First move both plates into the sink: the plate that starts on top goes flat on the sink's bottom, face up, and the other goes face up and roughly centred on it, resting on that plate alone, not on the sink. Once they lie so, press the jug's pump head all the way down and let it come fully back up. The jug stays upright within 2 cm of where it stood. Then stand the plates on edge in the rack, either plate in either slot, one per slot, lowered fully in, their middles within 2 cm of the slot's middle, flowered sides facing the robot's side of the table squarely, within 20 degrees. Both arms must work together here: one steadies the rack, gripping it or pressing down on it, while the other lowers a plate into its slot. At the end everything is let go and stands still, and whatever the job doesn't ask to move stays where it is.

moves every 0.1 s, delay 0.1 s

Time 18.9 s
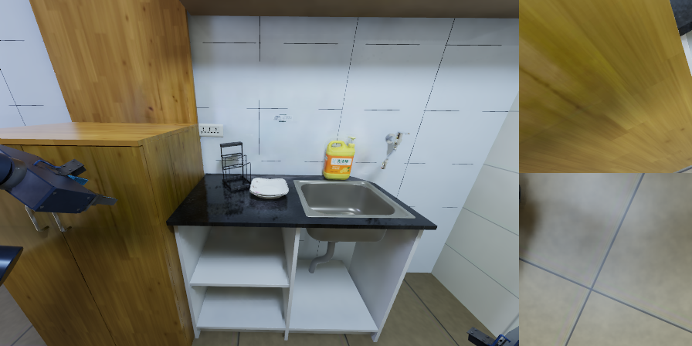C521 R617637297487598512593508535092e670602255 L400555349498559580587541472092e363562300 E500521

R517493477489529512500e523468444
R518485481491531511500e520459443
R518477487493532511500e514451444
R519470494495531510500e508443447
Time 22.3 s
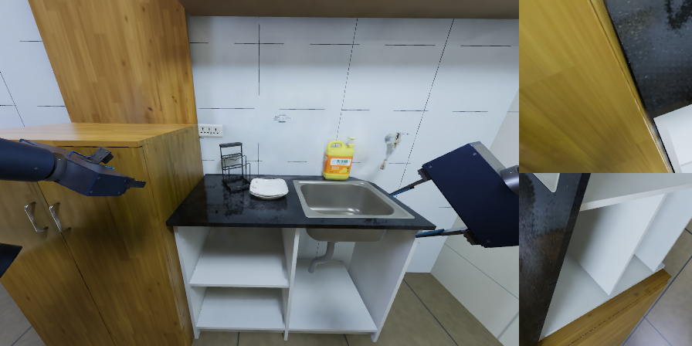C521 R586560337471573562532568434092e632495225 L416547359502545589593531482092e365557300 E500521

L550477523513503490500e509483500
L554481521513504490500e510483500
L559484519513507490500e510483500
L562490515511510491500e510483500
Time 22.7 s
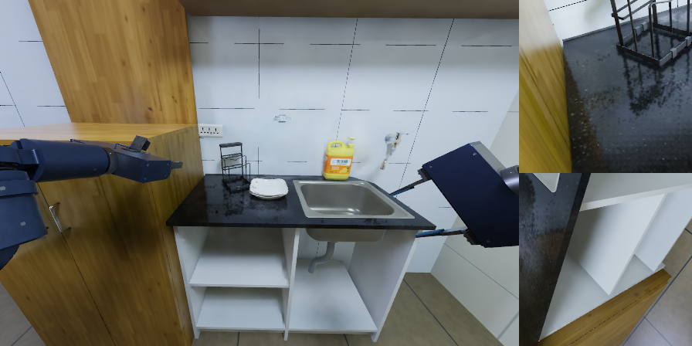C521 R586560337471573562532568434092e632495225 L439538369513525596597519482092e368551300 E500521

L563496511509511492500e511483499
L563504507507513494500e512483499
L561513503505514495500e511485499
L556521500502515496500e510486499
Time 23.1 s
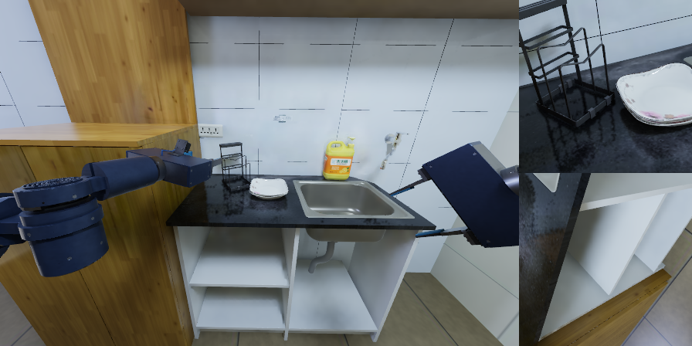C521 R586560337471573562532568434092e632495225 L466538373532511594594509467092e373544300 E500521

L551531498499515499500e509487499
L545536495496514500500e510487499
L538540492494513501500e509489499
L529541492494512502500e508490499
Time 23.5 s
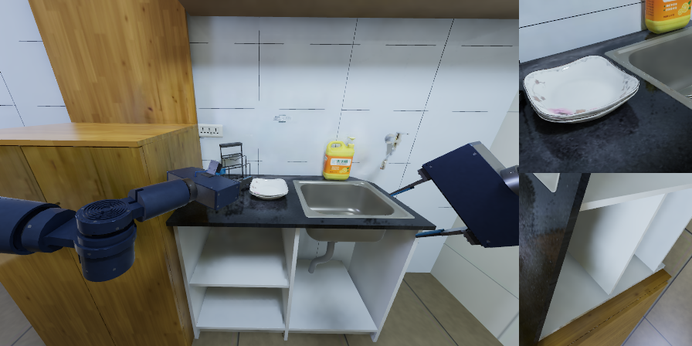C521 R586560337471573562532568434092e632495225 L487553371552513584585505447092e377539299 E500521

L521540492493510502500e506491499
L515538492493508503500e506493499
L510531493494506503500e505494499
L506522495495504502500e504496500
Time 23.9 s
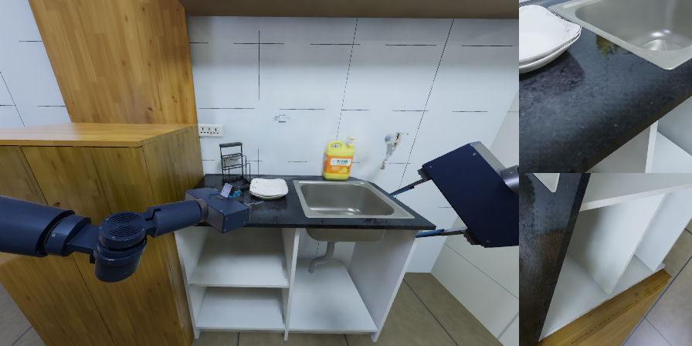C521 R586560337471573562532568434092e632495225 L496570367563524574576501435092e380536299 E500521

L503513497497502501500e502498500
L501504499e501499500
hold
hold
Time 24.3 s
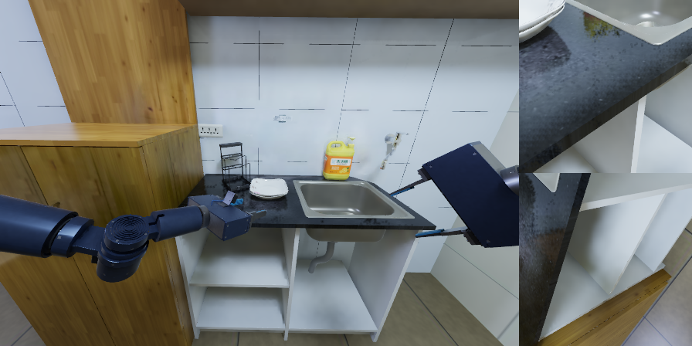C521 R586560337471573562532568434092e632495225 L497575366564527572575499433092e381535299 E500521

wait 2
B504498503
B509496506
B513494508
B517492510
B518491511
B518490512
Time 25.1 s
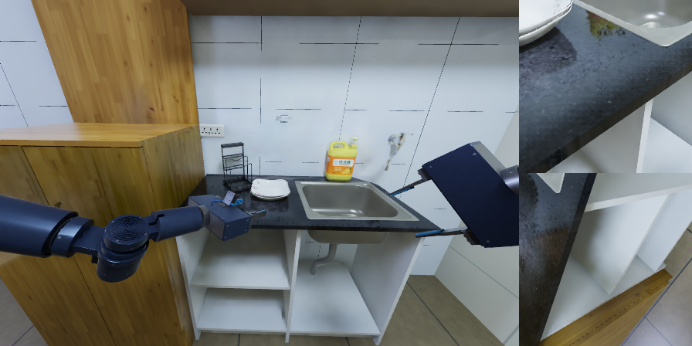C521 R583553341472573562532568434092e628488228 L494568371565527571574499433092e378528304 E500521

B518490512
B518490512
B519490511
B519490511
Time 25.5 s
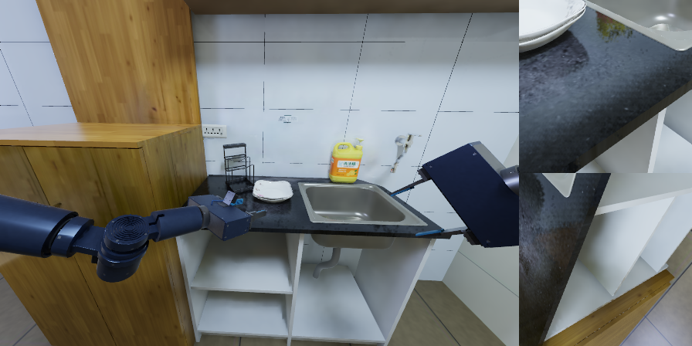C521 R589560340472573562532568434092e634495227 L500575370565527571574499433092e383535303 E500521

B519490511
B519490511
B518490512
B518490512
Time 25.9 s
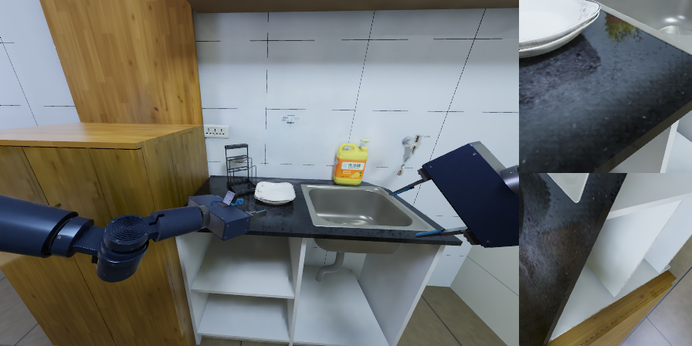C521 R584559340471573562533568435092e630493228 L495573368564527572575499434092e379533300 E500521

B518490512
B518490511
B519490511
B519490511
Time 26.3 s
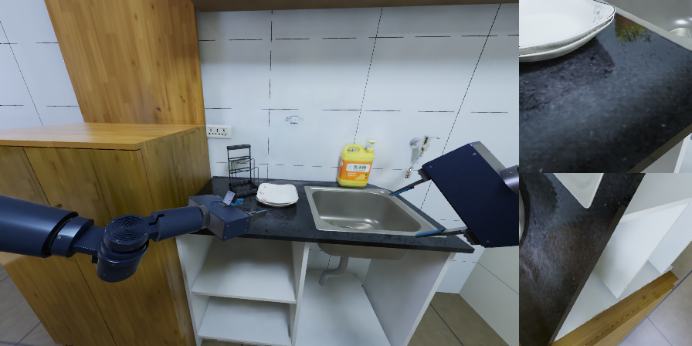C521 R587558338471573562532568434092e632493225 L498572367564527572575499433092e381533300 E500521

B519490512
B519490512
B518491512
B518491512
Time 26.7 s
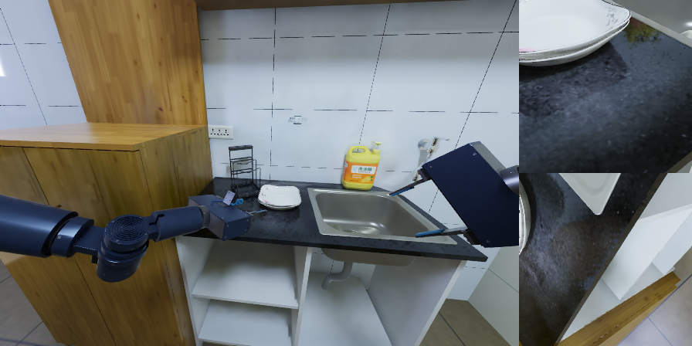C521 R583562336472573562532568434092e627497223 L494577366565527571574499433092e377537299 E500521

B518491512
B518490511
B518490511
B519490512
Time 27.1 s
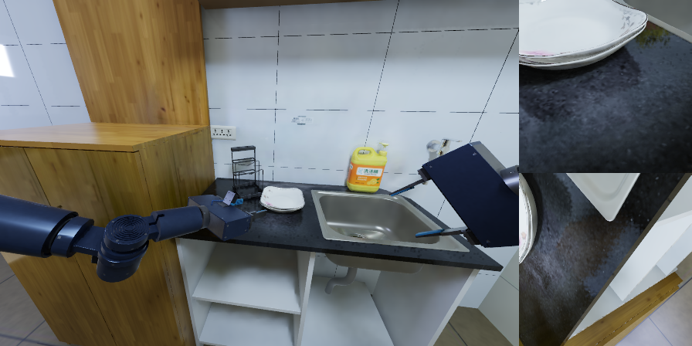C521 R584557338472573562532568434092e628492226 L495572368565527571574499433092e378532302 E500521

B519490512
B519490512
B518490511
B518490511
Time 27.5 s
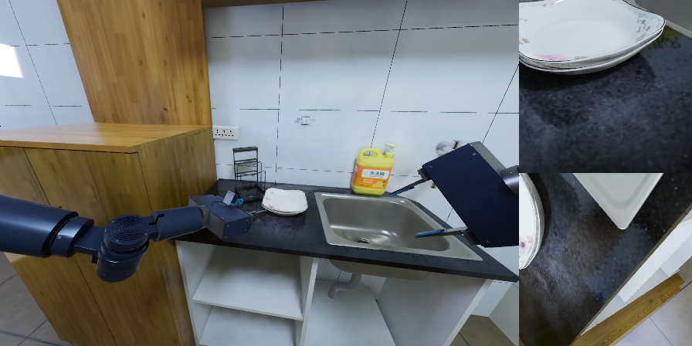C521 R586559340471573562532568434092e631494228 L497573370564527572575499433092e380534302 E500521

B518490511
B518490512
B518490512
B519490512
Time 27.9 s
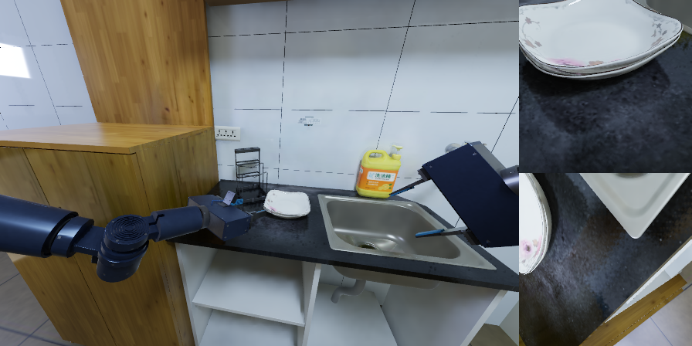C520 R584557336471573562532568434092e629492223 L495571366564527572574499433092e378532298 E500521

B519490512
B519490511
B518490511
B518490512
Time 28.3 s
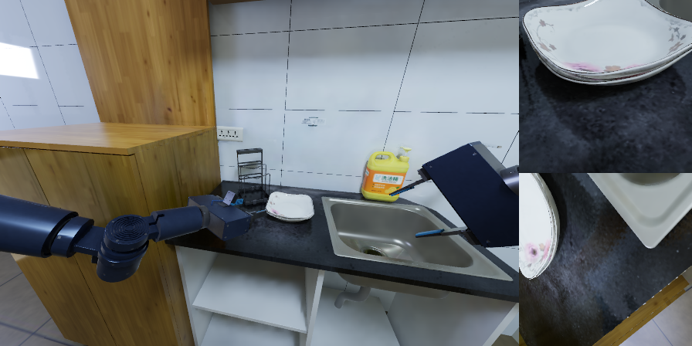C521 R586562339471573562532568434092e631497226 L497577369565527571574499433092e381537302 E500521

B518490512
B518490512
B518490512
B518490511
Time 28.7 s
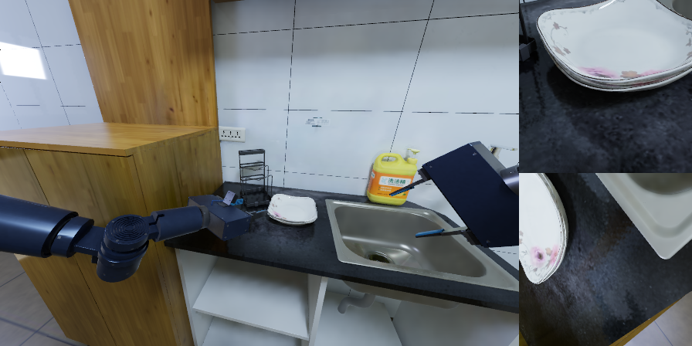C522 R585556334472573562531568434092e629491221 L497571365566527570573499432092e379531300 E500521

B518490511
B519490511
B519490512
B519490512
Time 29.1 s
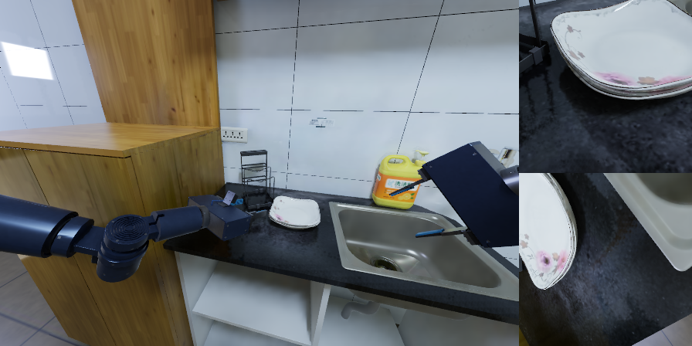C521 R585559339472573562532568434092e630494226 L496573368565527571574499433092e379533301 E500521

B518490512
B518490512
B518490512
B518490511
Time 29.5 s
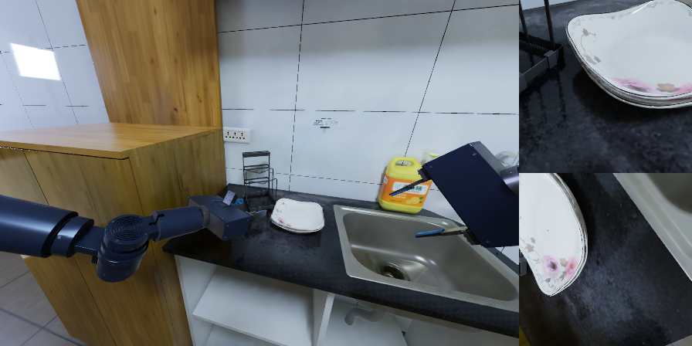C521 R585559338472573562532568434092e629494226 L496573368565527571574499433092e379534302 E500521

B518490511
B518490511
B518490512
B518490512
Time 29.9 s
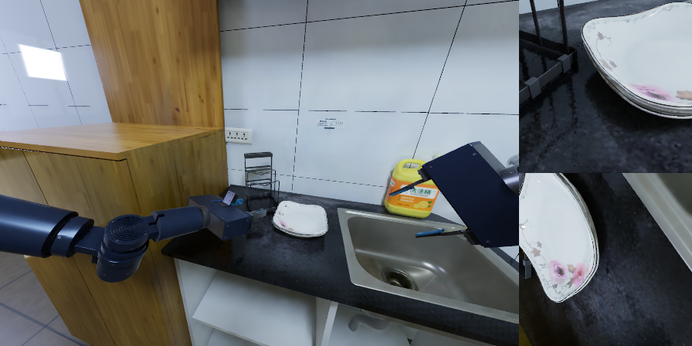C521 R585560339472573562532568434092e630495226 L497575369565527571574499433092e379535303 E500521

B518490512
B518490512
B519490512
B519490511
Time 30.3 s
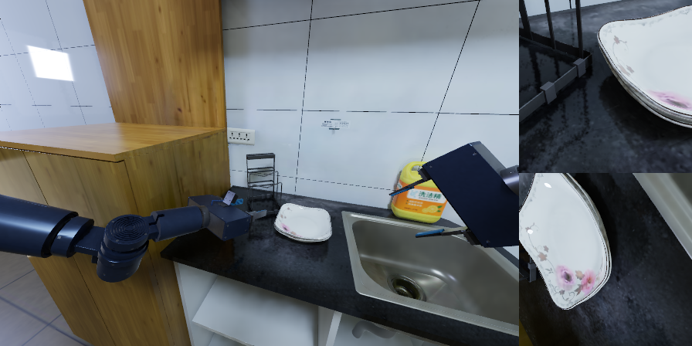C521 R583559337472573562532568434092e628494225 L494573367565527571574499433092e377534300 E500521

B519489511
B518489512
B518489512
B518490512
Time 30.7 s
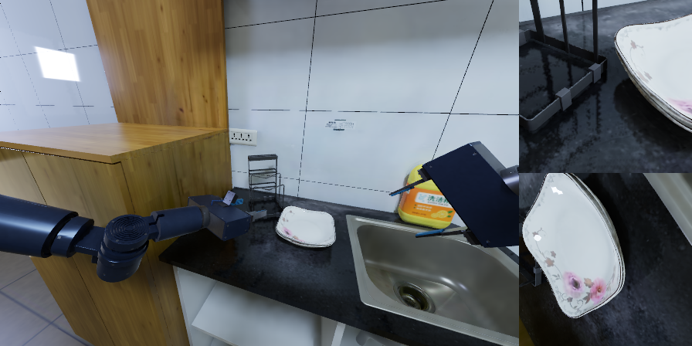C521 R582556337471573562532568434092e628491224 L493571366564527572575499433092e377531299 E500521

B514492508
B509495505
B505497503
hold
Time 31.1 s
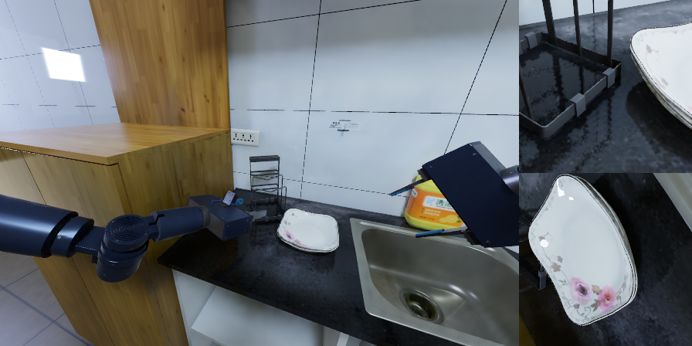C521 R584556337472573562531568434092e628491224 L496571368565527571573499432092e378531303 E500521

hold
hold
E385554
E385554
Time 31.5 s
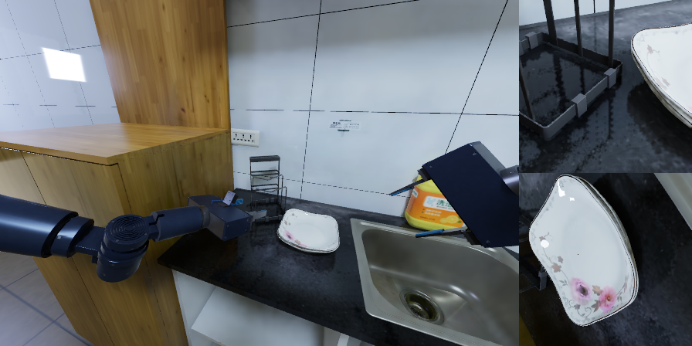C521 R584556337472573562531568434092e628491224 L496571368566527571573499432092e378531303 E497522

E429521
E481501
hold
hold
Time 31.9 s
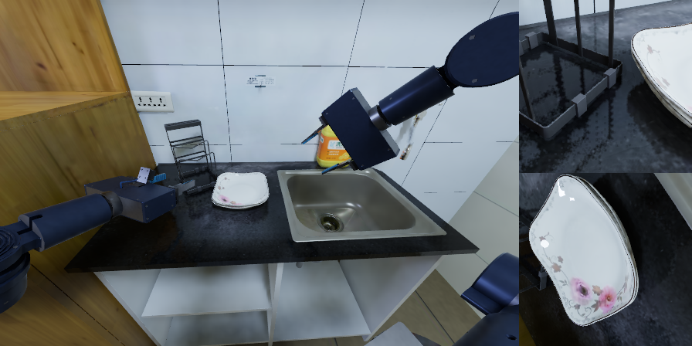C532 R539555359450573546555568452092e624490273 L445570352532527591594499467092e363530246 E477531

R500501500e500499501
R501504501500501499500e499499503
R502509503499502497500e497499506
R502513504499503496500e496499510
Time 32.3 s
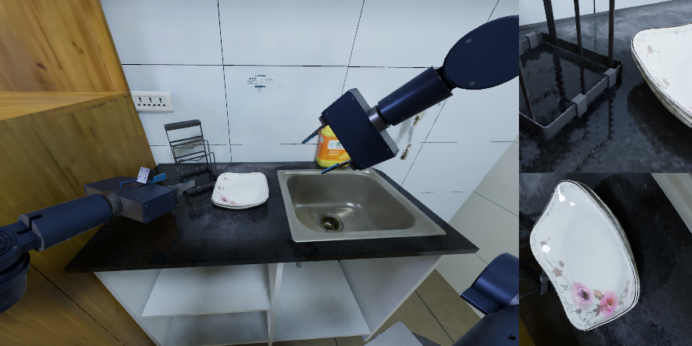C532 R539556360451573547554568450092e623490274 L445570352532527591594499467092e363530245 E477531

R502517505499503495500e495499512
R502519506499503494500e494499514
R501520506500503494500e493499516
R499520505501503494500e493500517
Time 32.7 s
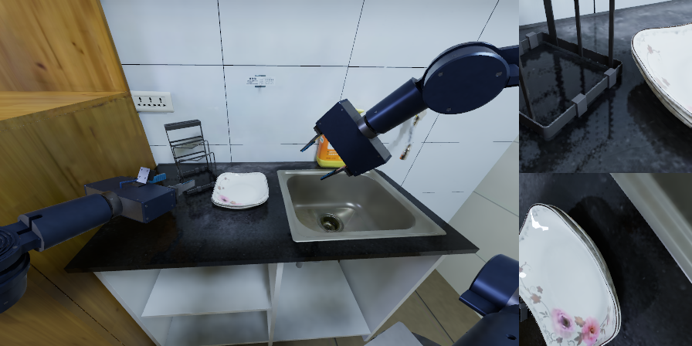C532 R540563363459578548556563446092e621490279 L445570352532527591594499467092e363530245 E477531

R496520505501503495500e492500519
R493520505501502496500e491501520
R489518503501501497500e491502521
R485517501502500498500e491503522
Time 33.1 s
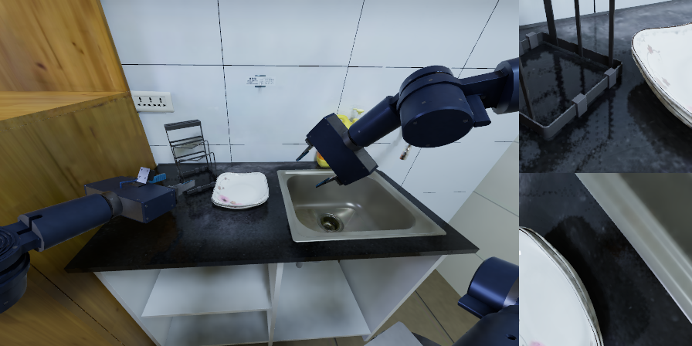C532 R538572365467579551557560444092e618490287 L445570352532527591594499467092e363530245 E477531

R481516499e491503522
R477515496502498500500e490504522
R475514493502497502500e491505521
R474512490501496503500e493505519
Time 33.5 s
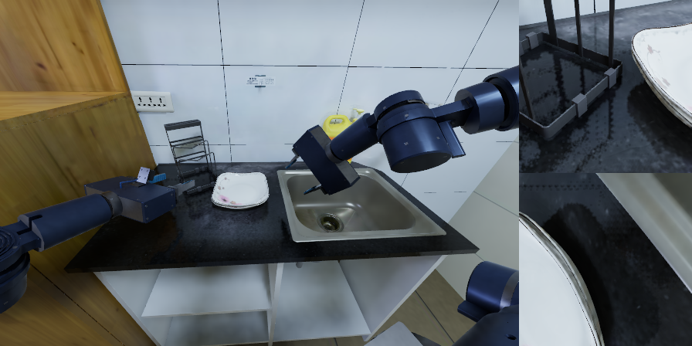C532 R529576366466578553558562446092e614490299 L445568352531527591595499468092e365528245 E477531

R472511487501496504500e492506519
R472510485500496505500e493506518
R474508483499495505500e494506516
R477507483499496505500e494506514
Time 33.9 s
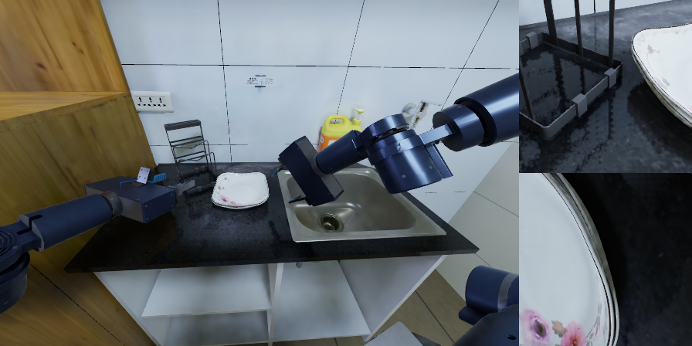C531 R517581360458575551556566450092e611492306 L445568352531527591595499468092e365528245 E477531

R480505484499497504500e495505512
R484503486499497503500e496504510
R488503489499497503500e497503507
R493502493e499502504
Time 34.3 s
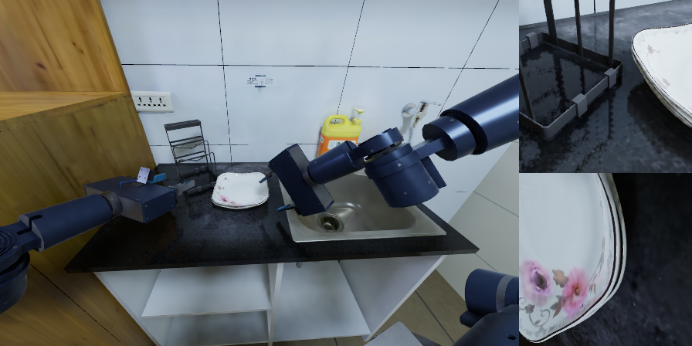C531 R509582354451573548554569451092e609494311 L445568352531527591595499468092e365528245 E477531

R498501497e499500502
hold
hold
hold
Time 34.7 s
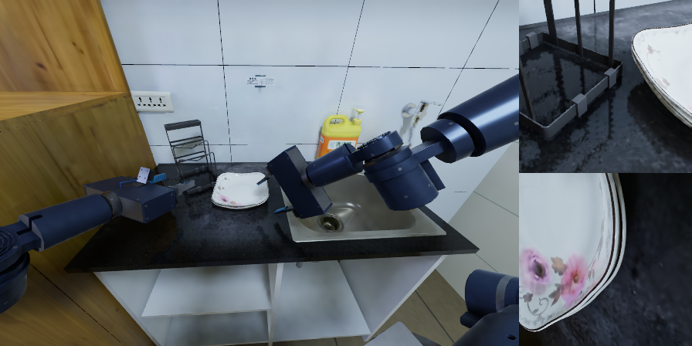C531 R508583352449572547554569451092e609495312 L445568352531527591595499468092e365528245 E477531

hold
R499502500500500501460
R499503500501500501460
R499503501502499501460
R499504501501499501460
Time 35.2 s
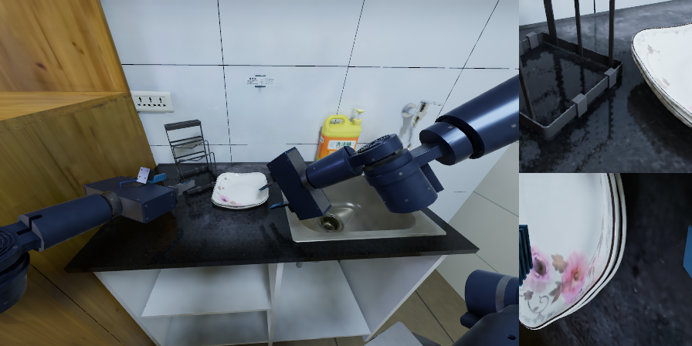C531 R507584352448571548553570453049e609495313 L445568352531527591595499468092e365528245 E477531

R499504500501499501469
R499502500501500501487
R499502501
R499502501
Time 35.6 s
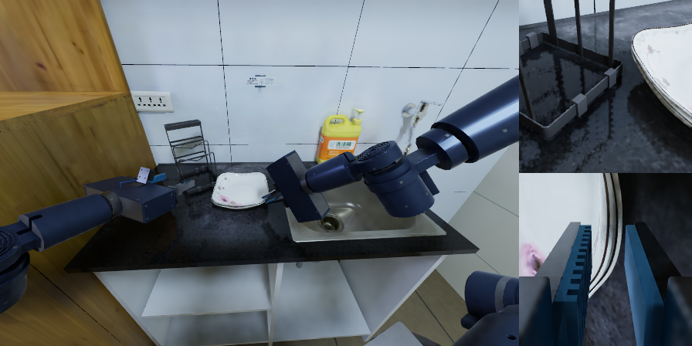C531 R506585352447570548552572454012e609496314 L445568352531527591595499468092e365528245 E477531

R499501501
R499501501
R499501501
R499501501e497497496
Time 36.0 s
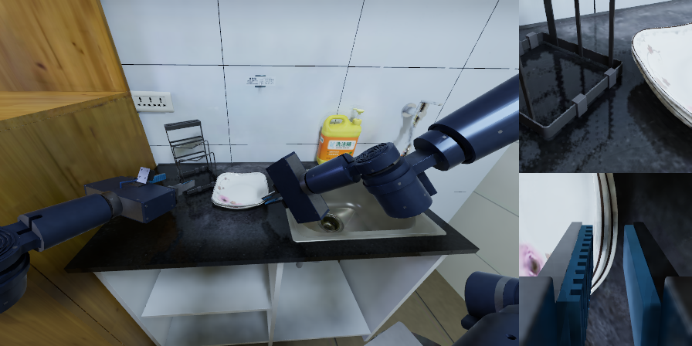C531 R506586352447570548552571454012e608497315 L445568352531527591595499468092e365528245 E477531

R499501501e496496496
R498501501
R498502501
hold
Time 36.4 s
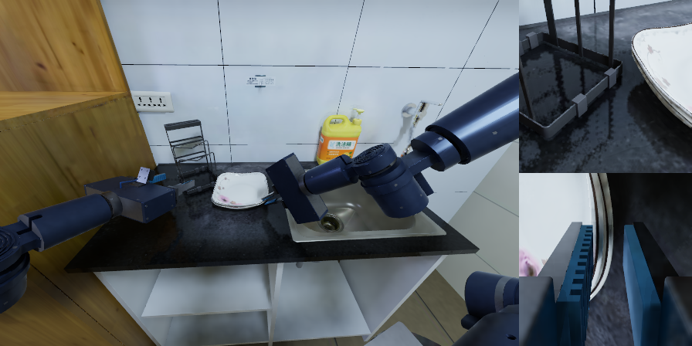C531 R506587353447570548552571453012e607497315 L445568352531527591595499468092e365528245 E477531

hold
R499501501
R499501501
R499501500
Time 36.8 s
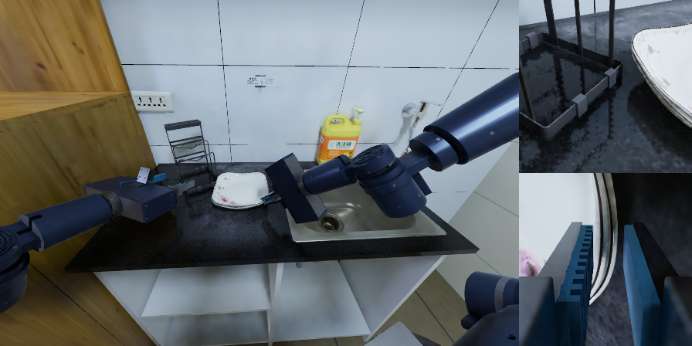C531 R505587353447570548552571453012e607497315 L445568352531527591595499468092e365528245 E477531

hold
hold
hold
hold
R500499500500500500488
